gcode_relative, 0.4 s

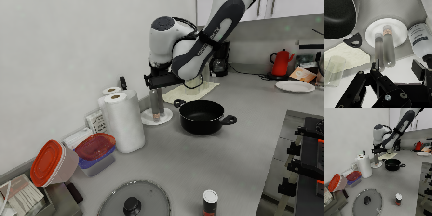R 765 47 271, 47 -34 -81, 59 80 0, 66. Camera 250 595 549, 60 -65 -46, -77 -63 -11

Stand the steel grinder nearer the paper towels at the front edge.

G91 G1 X34.2 Y-23.4 Z-10.6 A0.0 B0.0 C0.0 S64.9
